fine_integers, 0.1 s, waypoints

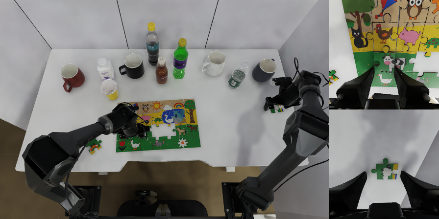R 366 -520 18, -2 1 -100, 12 -99 -1, 88. L 241 116 17, -1 1 -100, 6 -100 -1, 49. Camera 0 -8 850, 39 -1 -92, -1 -100 0
36565,-51997,1775,-31252,-1908,304,8773,24070,11629,1723,-31326,-866,221,4900

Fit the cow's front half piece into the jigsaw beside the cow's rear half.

36559,-52003,1251,-31297,-1891,200,8678,24239,11639,1703,-31349,-1112,179,4256
